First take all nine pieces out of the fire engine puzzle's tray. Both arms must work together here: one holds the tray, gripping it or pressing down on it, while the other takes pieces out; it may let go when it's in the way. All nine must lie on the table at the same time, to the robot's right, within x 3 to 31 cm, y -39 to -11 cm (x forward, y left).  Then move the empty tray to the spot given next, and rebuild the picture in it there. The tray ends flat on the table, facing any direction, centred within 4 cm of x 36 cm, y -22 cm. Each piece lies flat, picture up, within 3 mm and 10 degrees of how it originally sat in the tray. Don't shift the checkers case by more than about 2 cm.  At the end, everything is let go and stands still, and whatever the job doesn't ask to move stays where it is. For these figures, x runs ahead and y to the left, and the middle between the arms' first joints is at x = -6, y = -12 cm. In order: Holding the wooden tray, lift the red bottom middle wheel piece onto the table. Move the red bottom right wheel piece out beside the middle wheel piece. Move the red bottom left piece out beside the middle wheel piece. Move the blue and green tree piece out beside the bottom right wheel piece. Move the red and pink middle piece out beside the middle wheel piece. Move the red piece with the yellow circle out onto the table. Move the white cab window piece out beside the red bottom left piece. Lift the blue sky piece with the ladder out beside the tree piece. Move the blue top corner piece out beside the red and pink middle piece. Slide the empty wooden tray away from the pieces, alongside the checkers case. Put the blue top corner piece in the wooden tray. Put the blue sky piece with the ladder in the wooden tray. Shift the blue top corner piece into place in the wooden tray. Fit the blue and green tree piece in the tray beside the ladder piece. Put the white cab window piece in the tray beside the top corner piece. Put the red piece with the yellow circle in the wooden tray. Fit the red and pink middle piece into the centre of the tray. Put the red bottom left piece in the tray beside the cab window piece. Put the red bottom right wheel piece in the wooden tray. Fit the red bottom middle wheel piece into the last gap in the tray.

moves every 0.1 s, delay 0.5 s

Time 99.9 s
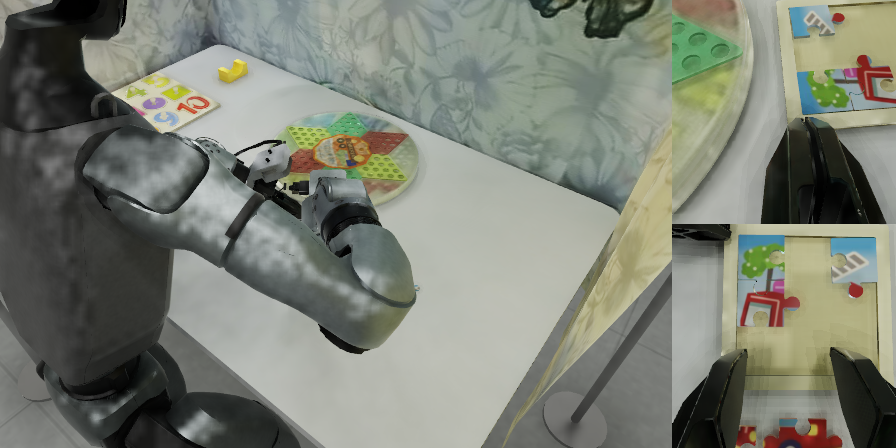C544 R495638380503584554600498498044e506587316 L487643399581558494491502400000e409618384

R499501510 L495507500499499503500
R499500511 L495507500499499503500
R500500510 L495507500499499503500
R502498507 L495507500499499503500
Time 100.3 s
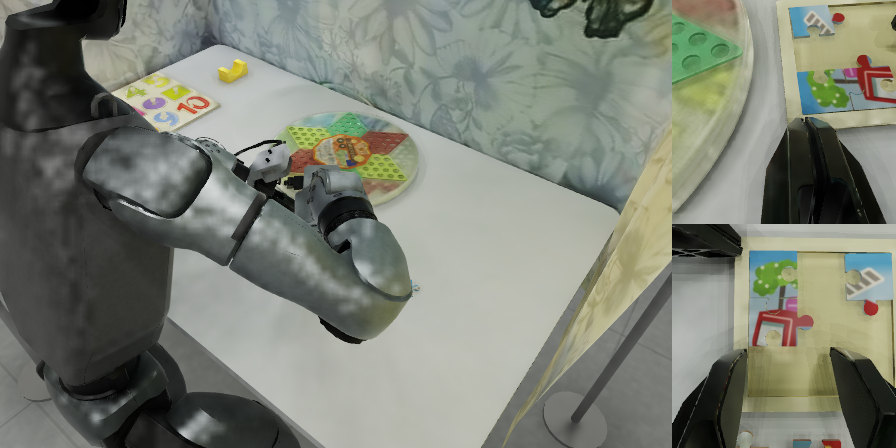C544 R493639383503585553600498498044e506589320 L487643399581558494491502400000e409618384

R503497505 L495507500499499503500
R503495506503500499500 L495507500499499503500
R503495505503500499500 L495507500499499503500
R502495505 L495507500499499503500
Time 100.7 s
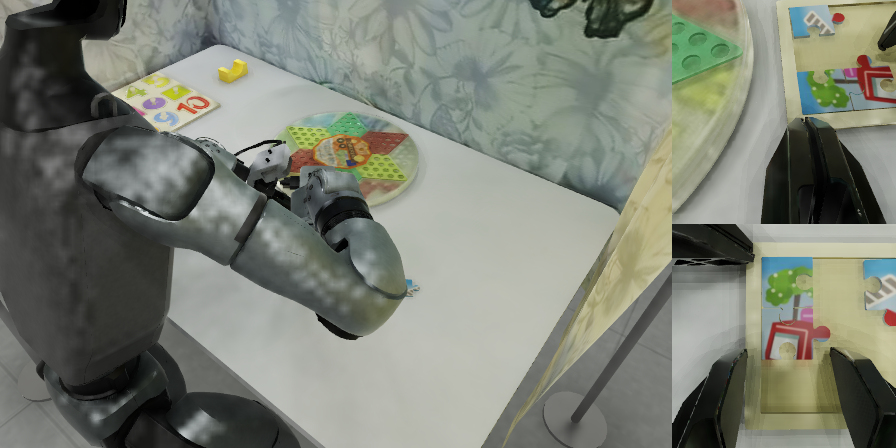C544 R491640385502585552600499498044e505591322 L487643399581558494491502400000e409618384

R503495505503500498500 L495507500499499503500
R503496505 L495507500499499503500
R503496505 L495507500499499503500
R502495505 L495507500499499503500
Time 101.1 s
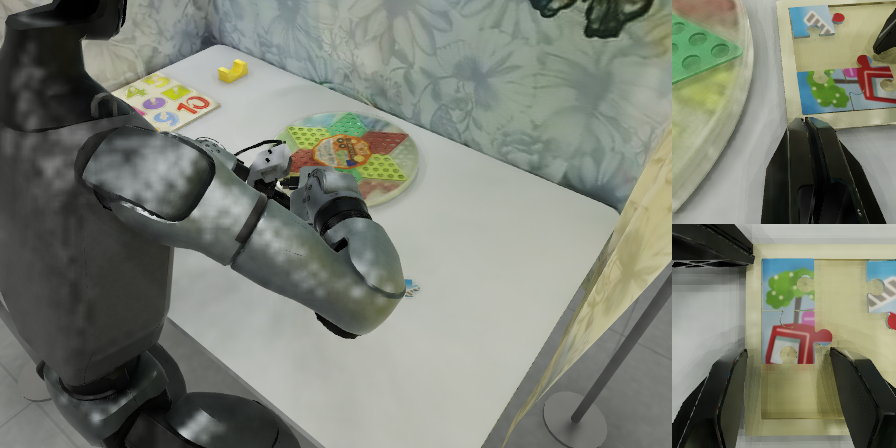C544 R491641385502585552600499498044e505592322 L487643399581558494491502400000e409618384

R502495505 L495507500499499503500
R502495505 L495507500499499503500
R502495505 L495507500499499503500
R502495505 L495507500499499503500
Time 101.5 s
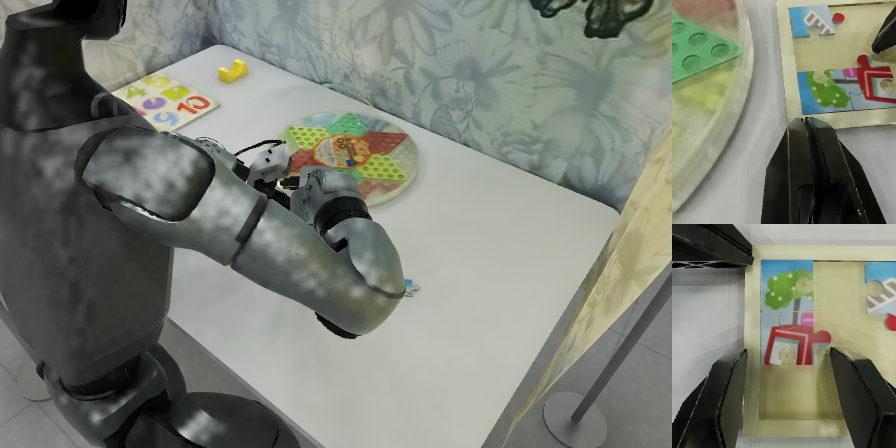C544 R492641385502585553600498498044e505591322 L487643399581558494491502400000e409618384

R502495505 L495507500499499503500
R502495505 L495507500499499503500
R502495505 L495507500499499503500
R502495505 L495507500499499503500
R501496504 L495507500499499503500
R501497503 L495507500499499503500
R501498502 L495507500499499503500
R502499501 L495507500499499503500
R502499501 L495507500499499503500
R502498501 L495507500499499503500
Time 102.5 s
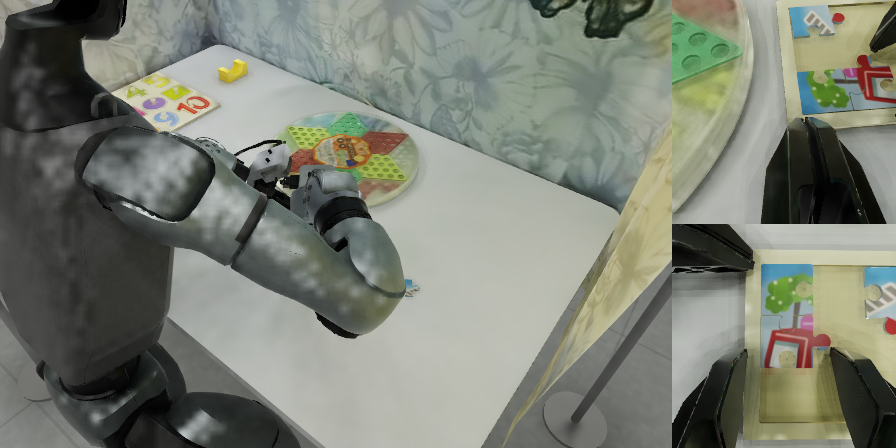C544 R492640386502584554600498498044e505591322 L487643399581558494491502400000e409618384

R502499501 L495507500499499503500
L495507500499499503500
L495507500499499503500
L495507500499499503500
R502501501 L495507500499499503500
R503504500 L495507500499499503500
R502506497 L495507500499499503500
R501507494 L495507500499499503500
R500505495 L495507500499499503500
R500504496 L495507500499499503500
R502504496 L495507500499499503500
